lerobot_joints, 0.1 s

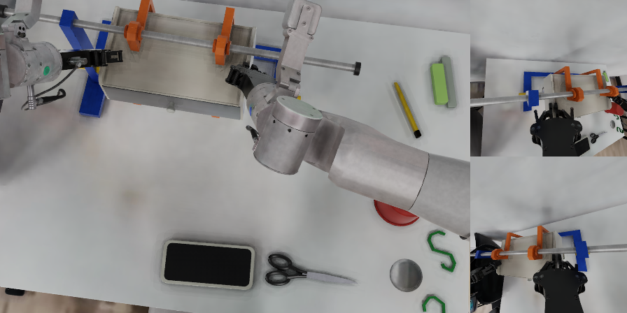R joints 80 21 -87 -100 135 -5 -68, 508 41 203, 63 24 -74, -5 -93 -35, 7. L joints -58 69 53 -98 -136 52 44, 504 279 201, 48 -32 -82, -3 -94 35, 7. Camera 129 14 1100, 25 3 -97, 13 -99 0
{"right_j1.pos": 80.0, "right_j2.pos": 21.4, "right_j3.pos": -86.9, "right_j4.pos": -99.8, "right_j5.pos": 135.4, "right_j6.pos": -5.0, "right_j7.pos": -67.5, "right_grip.pos": 10, "left_j1.pos": -58.2, "left_j2.pos": 68.7, "left_j3.pos": 52.8, "left_j4.pos": -98.2, "left_j5.pos": -135.6, "left_j6.pos": 52.1, "left_j7.pos": 43.6, "left_grip.pos": 9}

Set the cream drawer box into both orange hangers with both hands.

{"right_j1.pos": 80.0, "right_j2.pos": 21.2, "right_j3.pos": -86.8, "right_j4.pos": -99.0, "right_j5.pos": 135.5, "right_j6.pos": -4.6, "right_j7.pos": -67.1, "right_grip.pos": 0, "left_j1.pos": -58.6, "left_j2.pos": 67.6, "left_j3.pos": 52.7, "left_j4.pos": -97.3, "left_j5.pos": -135.3, "left_j6.pos": 52.4, "left_j7.pos": 43.4, "left_grip.pos": 0}
